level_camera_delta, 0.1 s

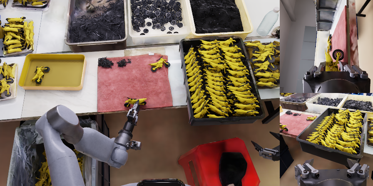R 469 938 283, -33 59 74, 91 0 41, 90. L -30 1109 517, 32 10 94, 7 99 -13, 36. Camera 1145, -2 89 46, 100 2 0

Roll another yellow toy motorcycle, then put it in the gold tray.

L488516493496499502464
